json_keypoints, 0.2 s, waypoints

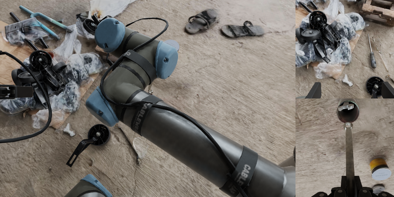R 530 -31 302, 30 -37 -88, 77 64 -1, 14. L 370 372 427, 48 2 -88, 0 -100 -2, 87. Camera 108 7 895, 45 -1 -89, -2 -100 0
{"right": {"points": [493.9, 13.8, 407.9, 517.1, -41.5, 302.5, 543.1, -19.7, 302.3]}, "left": {"points": [312.7, 369.5, 532.1, 370.3, 317.9, 425.7, 370.6, 425.4, 428.1]}}

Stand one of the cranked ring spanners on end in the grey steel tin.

{"right": {"points": [494.1, 14.1, 405.5, 522.3, -36.9, 300.1, 537.9, -23.9, 300.0]}}
